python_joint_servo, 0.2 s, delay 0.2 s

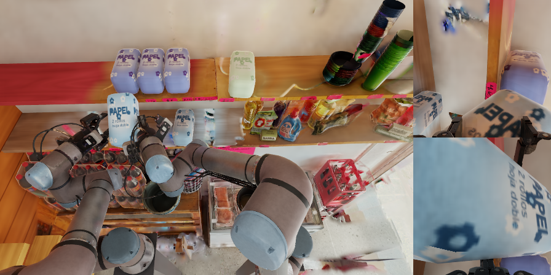R joints 142 -73 108 -196 -117 104, 423 252 387, 88 37 -28, 29 3 96, 0. L joints 103 -110 144 -196 -125 93, 413 380 391, 89 -39 -25, 28 2 96, 68. Camera -160 0 1096, 57 0 -82, -2 -100 -1
right.servo_j([2.484, -1.282, 1.878, -3.423, -2.050, 1.821])
right.gripper.move(0.000)
left.servo_j([1.803, -1.913, 2.506, -3.426, -2.178, 1.630])
left.gripper.move(0.068)

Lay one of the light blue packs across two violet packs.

right.servo_j([2.419, -1.325, 1.759, -3.381, -1.997, 1.724])
left.servo_j([1.717, -1.924, 2.332, -3.361, -2.106, 1.596])
